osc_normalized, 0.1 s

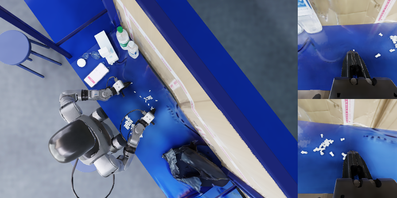R 313 -78 8, 88 23 -42, 24 -97 -1, 0. L 284 151 13, 91 -7 -40, -8 -100 0, 0. Camera 294 -46 1003, 3 4 -100, 81 -59 0

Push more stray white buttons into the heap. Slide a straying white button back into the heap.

[-0.001, 0.023, 0.000, -0.002, -0.002, -0.010, 1.00, 0.004, -0.031, 0.001, 0.003, -0.003, 0.006, 1.00]
